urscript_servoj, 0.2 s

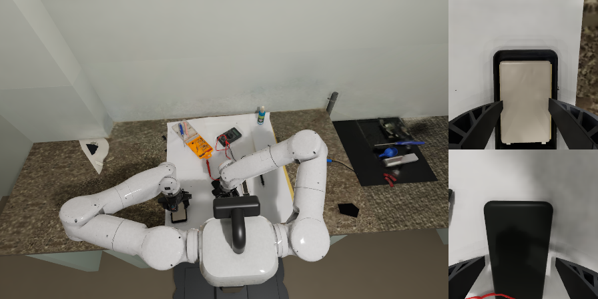R joints 18 -75 -37 -114 -20 -17 48, 325 18 28, 15 9 -98, -49 87 1, 77. L joints -14 -17 35 -127 12 -31 -72, 247 243 27, -15 -1 -99, -10 100 0, 63. Camera -163 39 1138, 55 -3 -84, -6 -100 -1
servoj([0.3187, -1.3015, -0.6492, -1.9912, -0.3520, -0.2911, 0.8417]) # right
rq_move(9) # right
servoj([-0.2427, -0.2976, 0.6027, -2.2142, 0.2073, -0.5361, -1.2557]) # left
rq_move(54) # left

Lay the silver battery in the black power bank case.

servoj([0.2883, -1.3139, -0.6672, -1.9777, -0.3763, -0.2734, 0.8328]) # right
rq_move(8) # right
servoj([-0.2425, -0.2991, 0.6035, -2.2072, 0.1979, -0.5429, -1.2590]) # left
rq_move(32) # left
